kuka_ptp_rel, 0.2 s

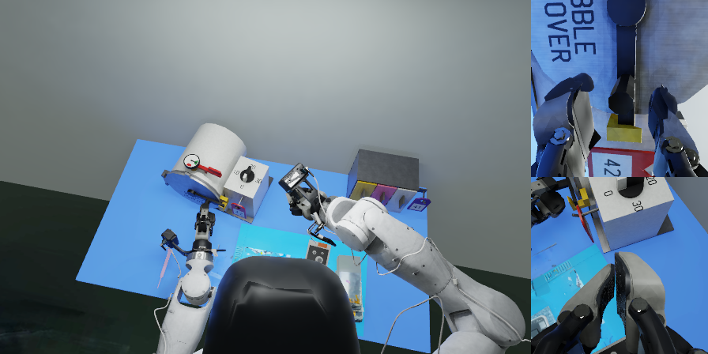R joints -12 -41 23 -112 -12 10 50, 492 -45 302, 53 62 -57, 76 -65 1, 1. L joints 91 -89 -79 -95 1 0 14, 517 206 111, 99 6 -8, 9 -4 100, 39. Camera 64 4 1167, 48 2 -87, 5 -100 1

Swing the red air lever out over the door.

R: PTP_REL {A1 2.25, A2 -10.19, A3 -2.46, A4 8.57, A5 -2.58, A6 2.58, A7 1.36}
R: GRIP(0.0)
L: PTP_REL {A1 6.03, A2 1.33, A3 -0.06, A4 -5.80, A5 0.39, A6 -0.48, A7 0.31}
L: GRIP(40.2)
